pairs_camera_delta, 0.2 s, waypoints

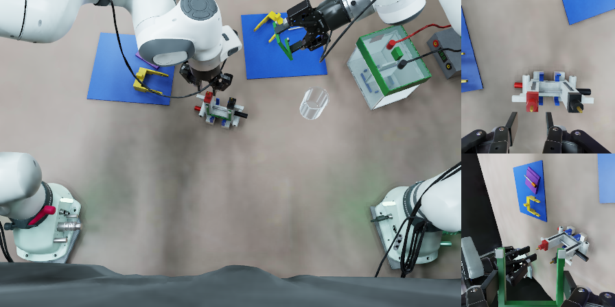R 140 -296 999, -83 36 42, 55 39 74, 77. L -63 -179 1063, 0 31 95, 97 25 -8, 38. Camera 1146, 1 -29 -96

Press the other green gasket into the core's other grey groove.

R: rotation rx=+0.0 ry=+0.0 rz=-0.1 grip=-40 | L: position x=+0 y=-3 z=+8 rotation rx=+1.1 ry=+0.3 rz=+1.5 grip=+1
